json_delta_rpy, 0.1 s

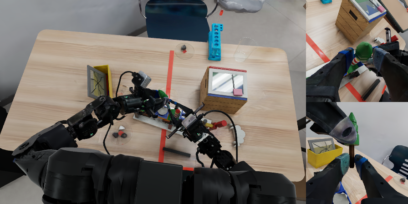R 279 7 186, 62 76 20, 72 -65 23, 7. L 286 24 207, 45 -80 -40, -68 -60 43, 29. Camera -6 22 863, 38 5 -92, 13 -99 0

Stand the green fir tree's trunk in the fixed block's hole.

{"right": {"grip": 0.00}, "left": {"position": {"x": 0.0, "y": 0.5, "z": -0.9}, "rotation": {"roll": 0.0, "pitch": 0.1, "yaw": -0.1}, "grip": 0.00}}
